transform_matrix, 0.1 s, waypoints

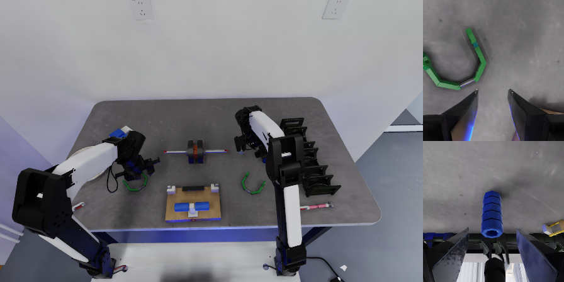R 431 -294 85, 4 -50 -87, 100 7 1, 53. L 313 211 79, 16 -7 -98, 32 -94 12, 35. Camera -126 -53 815, 64 -1 -76, -1 -100 0
right matrix: -0.055 0.998 0.042 0.431 0.865 0.069 -0.497 -0.294 -0.498 0.009 -0.867 0.085; gripper: 0.053
left matrix: 0.933 0.320 0.165 0.313 0.335 -0.940 -0.070 0.211 0.132 0.120 -0.984 0.079; gripper: 0.035

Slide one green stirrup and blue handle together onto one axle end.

right matrix: -0.054 0.998 0.036 0.432 0.869 0.064 -0.491 -0.293 -0.493 0.004 -0.870 0.085; gripper: 0.054
left matrix: 0.854 0.495 0.157 0.308 0.511 -0.856 -0.076 0.222 0.096 0.145 -0.985 0.076; gripper: 0.036
